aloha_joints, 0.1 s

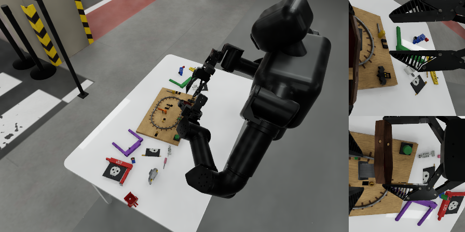R joints -6 -26 21 -127 42 21 82, 392 -30 237, 22 60 -77, 89 21 41, 38. L joints -10 53 -48 -121 3 16 -20, 374 -1 190, 40 -78 -49, -89 -20 -41, 96. Camera 49 745 1082, 31 -55 -78, -87 -50 0
[-0.181, 0.919, -0.831, -2.106, 0.055, 0.274, -0.343, 0.96, -0.107, -0.446, 0.372, -2.224, 0.740, 0.360, 1.435, 0.38]

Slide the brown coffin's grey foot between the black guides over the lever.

[-0.180, 0.921, -0.828, -2.110, 0.057, 0.277, -0.341, 0.55, -0.108, -0.447, 0.372, -2.224, 0.740, 0.361, 1.434, 0.38]
